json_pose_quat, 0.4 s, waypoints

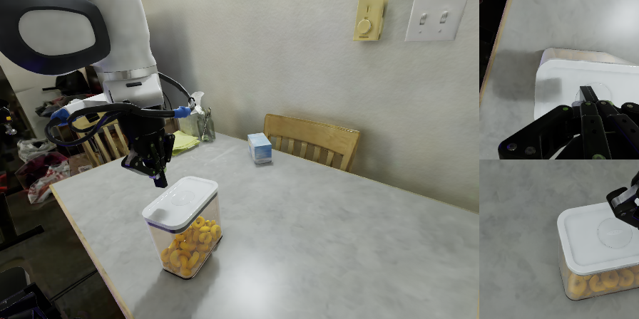R 464 -39 213, 2 3 -100, 91 40 3, 0. Camera 295 -442 464, 62 63 -47, 68 -73 -7
{"arm": {"position": [0.464, -0.039, 0.213], "rotation": [0.003, 0.546, 0.838, 0.018], "gripper": 0.000}}

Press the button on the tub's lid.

{"arm": {"position": [0.492, -0.041, 0.202], "rotation": [0.001, 0.600, 0.800, -0.002]}}
